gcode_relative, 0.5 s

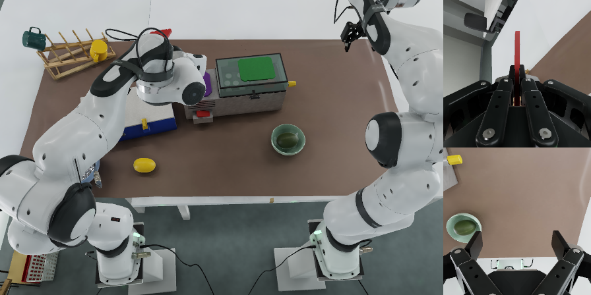R 528 -454 353, -11 -3 -99, -1 -100 3, 87. L 566 205 364, 87 35 -34, -12 -52 -84, 7. Camera -230 27 1163, 44 -1 -90, -2 -100 0

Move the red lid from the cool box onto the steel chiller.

T2 G91 G1 X-30.7 Y-40.1 Z-31.0 A9.2 B-3.7 C-8.5 S0.0
